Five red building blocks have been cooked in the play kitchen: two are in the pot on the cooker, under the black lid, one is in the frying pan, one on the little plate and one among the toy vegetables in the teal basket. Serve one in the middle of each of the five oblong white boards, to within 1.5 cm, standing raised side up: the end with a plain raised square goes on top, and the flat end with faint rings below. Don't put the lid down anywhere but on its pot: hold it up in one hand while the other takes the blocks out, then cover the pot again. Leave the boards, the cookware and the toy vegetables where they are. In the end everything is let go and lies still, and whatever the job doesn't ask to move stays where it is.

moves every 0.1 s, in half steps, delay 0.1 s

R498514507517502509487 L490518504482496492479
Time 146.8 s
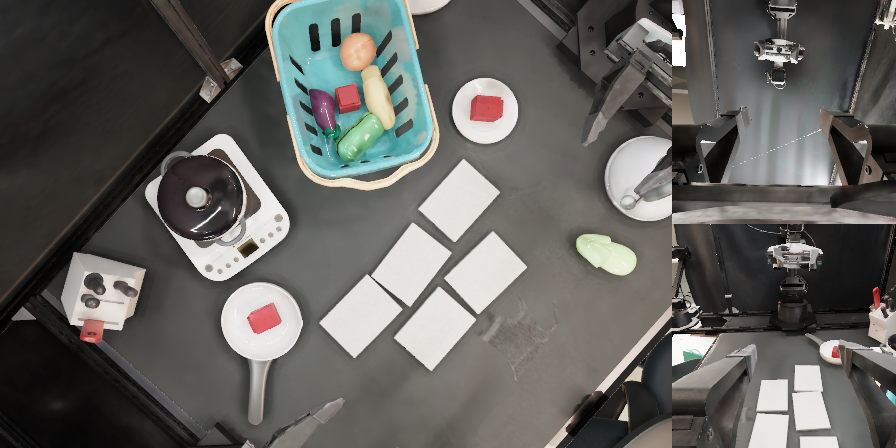C589 R565619269433497425425499567071 L508614212566500575426509566070

R496530517534504520487 L478534509464490484479
R493546528555506531493 L465556515443482473488
R487558536569506535500 L455568519431476468500
R487564539576504536500 L452576519425470465500
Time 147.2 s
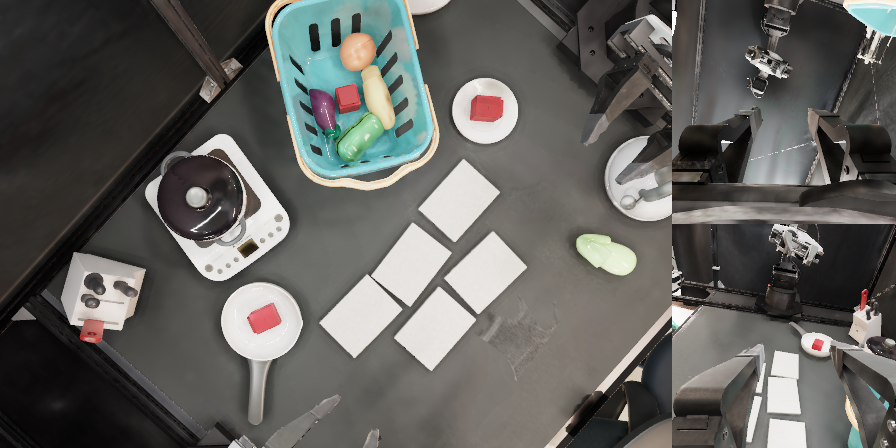C589 R565626272432508427429466562059 L504622214561514578424537553050

R488566540579502537500 L454576517425468465500
R488566540579498534500 L455572519427464464500
R488566540580496532500 L458570519428462465500
R489564542582492528500 L458566519429460467500
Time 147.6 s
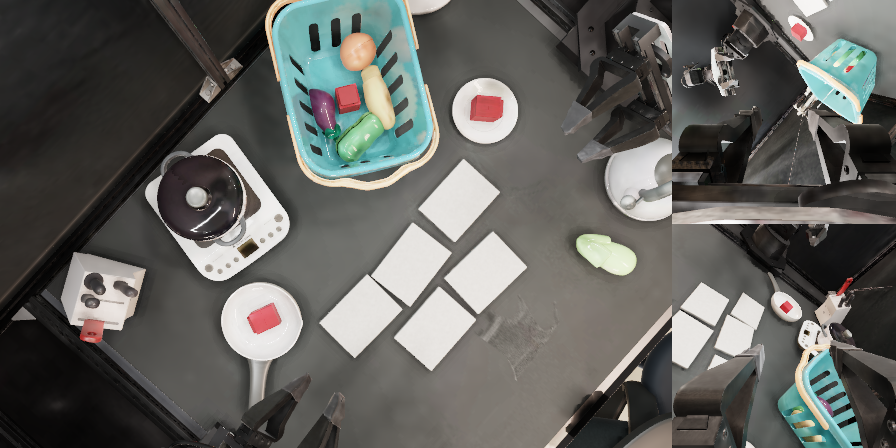C589 R563637280429526435442426533059 L495637217551538577430570512050

R489564542581490524500 L461558519432458467500
R489564542581486518500 L462552518434456465500
R488564540581484515500 L465552518434454465500
R490562539579482510500 L465550518435452464500
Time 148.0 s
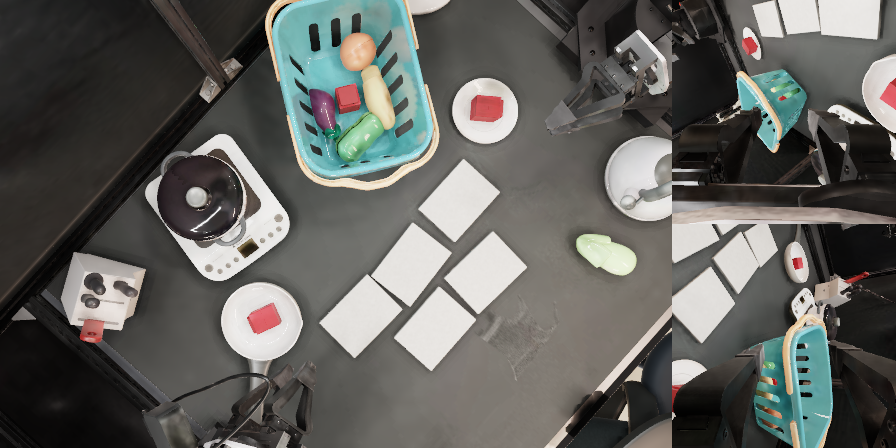C589 R561649287429547447455412483059 L488649220541560569450578462050

R490556536577478508500 L465550518437452466500
R487550533579476507500 L468546518438452464500
R487550533579474504500 L468544518438450464500
R489548529579468501500 L471544516440448463500
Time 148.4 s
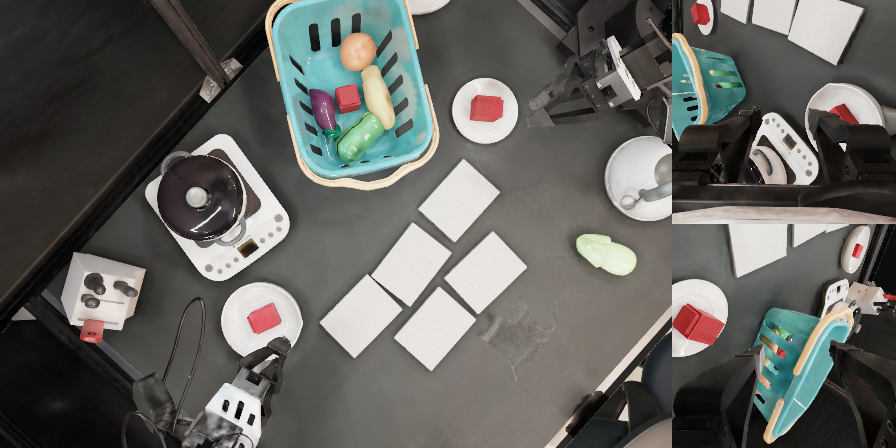C589 R560659294433566465465431436059 L481660221537576553483561423050

R490544525578464500500 L471544516440448463500
R489546526575464494500 L472546517440448463500
R490550528576462491500 L471548516440448463500
R489552526566470486500 L472550517446456470500
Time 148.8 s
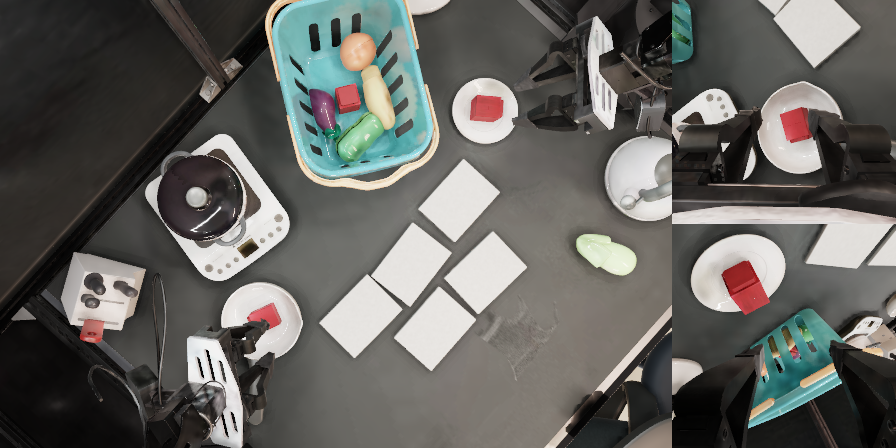C589 R558668299441580487483472406059 L476670222541585534521527406050

R492554521556478482500 L474552516453462475500
R494542514538488485500 L482540513468476483500
R494530508522496488500 L487528512479486489500
R493510501509498495500 L494510508490492495500
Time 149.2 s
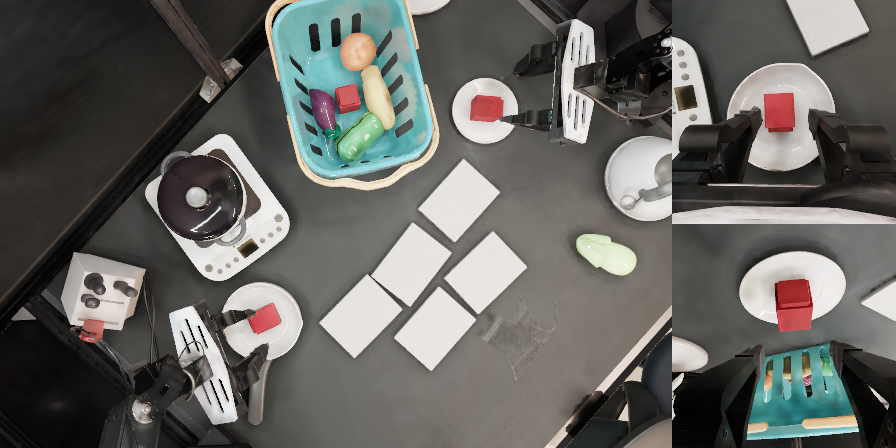C589 R558677302451587503490499400059 L472680223545587520538502407050

R493500498 L498500507497494497500
R493496498 L500492508
R493494498 L500492508
R493494498 L501492507
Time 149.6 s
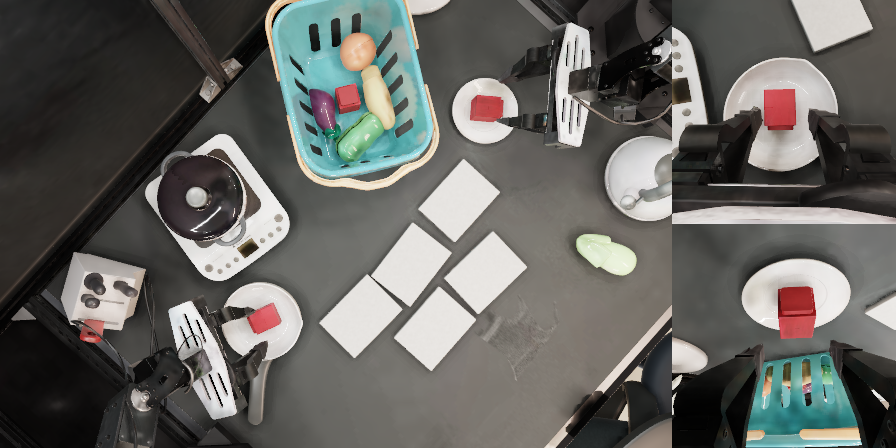C589 R558677302452587504492500400059 L472681223545587519539500408050

R494494500 L501492507
R496496501 L500492506
R497498500 L500494503
R499498501 L499496501
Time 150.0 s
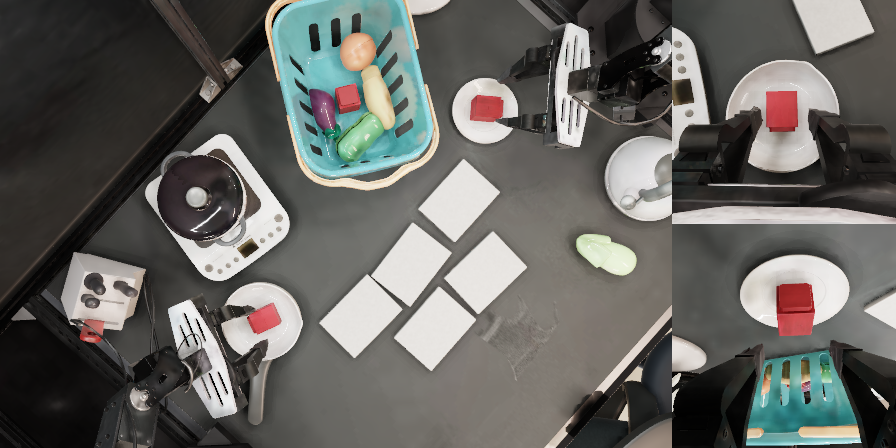C589 R557677302451587504492500400059 L472680224546587520540500408050

hold
hold
hold
hold
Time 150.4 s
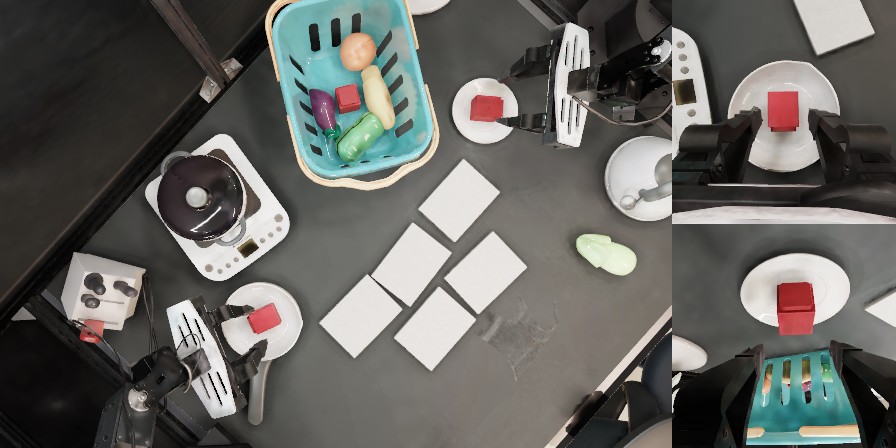C589 R557677302451587505491501400059 L472680224546587520540500408050

hold
R499508499 L505510506503500500500
R497514500501500499500 L514522512
R497528500504500499500 L512542508501500499500
R499538501506500497500 L511556501499500499500
R500544500503498500500 L505556493
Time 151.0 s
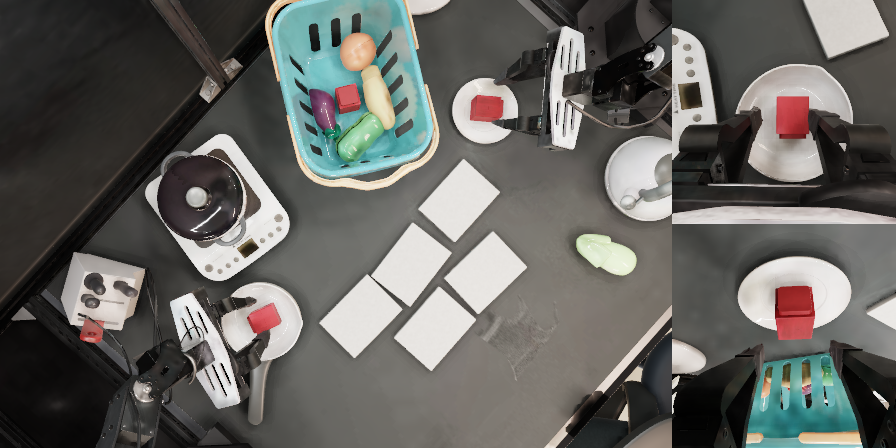C589 R556680302452587506491502400059 L473684227546586523542503409050

R504544502500496503500 L506548489
R507538502497496503500 L504532486
R510532505 L506518486
R511520506 L506510486
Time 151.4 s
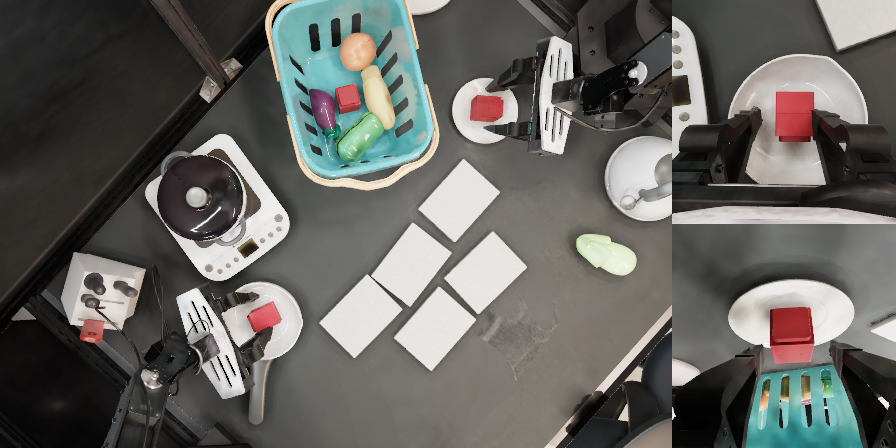C589 R555686301449586504491499400059 L473689228546586523542502409050

R510512508 L505510485
R510510508 L507510483
R510508508 L508510485
R510508508 L503508489
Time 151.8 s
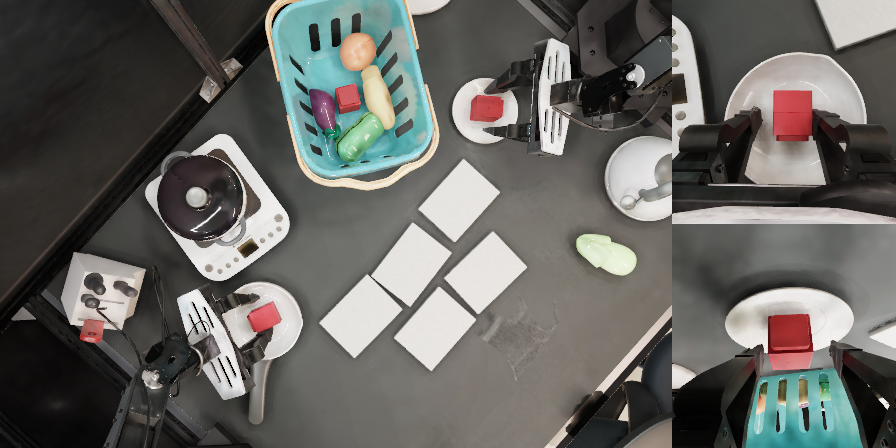C589 R555686301449586504492499400059 L473689227546586523542501409050

R511508509 L503504494
R505506506 L503502494
R504504504 L502502496
hold
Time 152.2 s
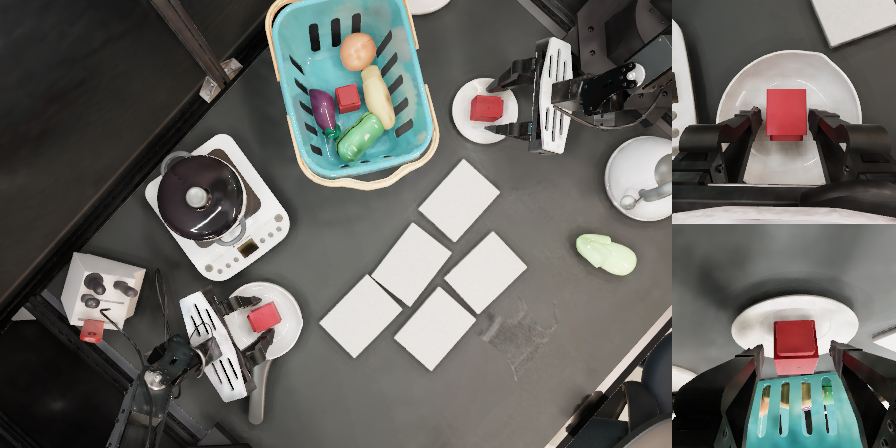C589 R556687302450587504492500400059 L473690226546586522542501409050

hold
hold
hold
R500500500500502500460 L500500500500500500460
R500500500500500500460 L500500500500500500460
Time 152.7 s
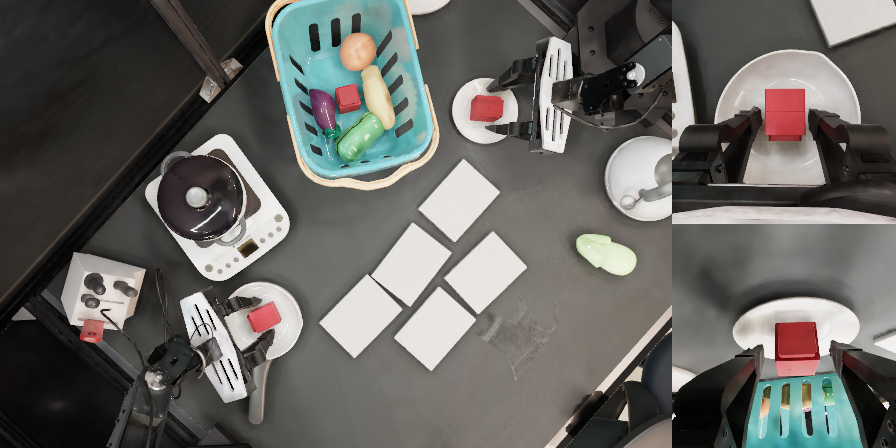C589 R557687302450587504492500400052 L473690226546586522541501409043

R500500500500500500460 L500500500500500500464
R500500500499500499470 L501498501500500500470
R499500499500500500470 L500500500500500500470
R500500500499500501470 L499498501500500500470
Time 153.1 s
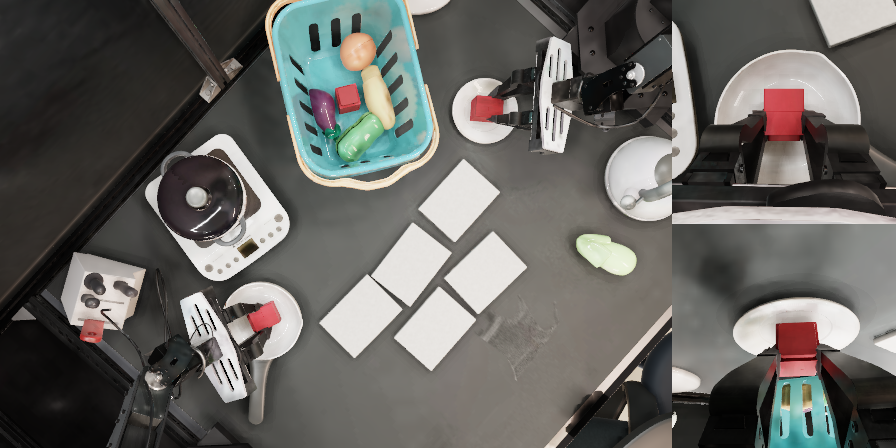C589 R557687302451587504492500400031 L474690226546586521541501409030

R499488499 L500488500
R501480499 L500474500
R499466499493504504490 L503454503514506506490
R496456496485508508490 L504440507529512511490
